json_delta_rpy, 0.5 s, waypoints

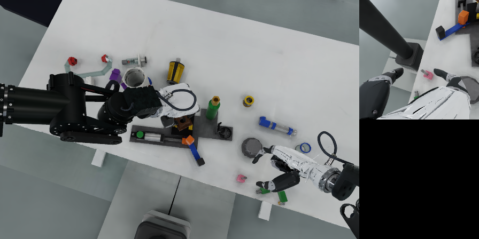R 346 -175 129, -48 54 -69, 87 35 -34, 50, tips 0 94 197, -1 172 206, -11 117 143, -31 122 144, -48 129 144. L 412 49 110, -17 -15 -97, 76 -65 -3, 29, tips 26 102 198, 28 161 207, 31 119 145, 50 121 142, 66 128 140. Camera 241 -21 760, 25 12 -96, 36 -93 -2

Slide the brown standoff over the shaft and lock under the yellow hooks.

{"right": {"position": {"x": 0.0, "y": 0.1, "z": 0.0}, "rotation": {"roll": -0.1, "pitch": 0.0, "yaw": 0.0}, "grip": 0.58, "thumb": {"thumb_x": 0.0, "thumb_y": 0.4, "thumb_z": 0.0}, "index": {"index_x": 0.0, "index_y": -0.2, "index_z": 0.0}}, "left": {"position": {"x": -0.8, "y": 0.0, "z": -12.0}, "rotation": {"roll": 0.0, "pitch": 0.1, "yaw": -0.1}, "grip": 0.00, "thumb": {"thumb_x": 0.0, "thumb_y": -0.2, "thumb_z": 0.0}, "ring": {"ring_x": 0.0, "ring_y": 0.0, "ring_z": -0.1}}}
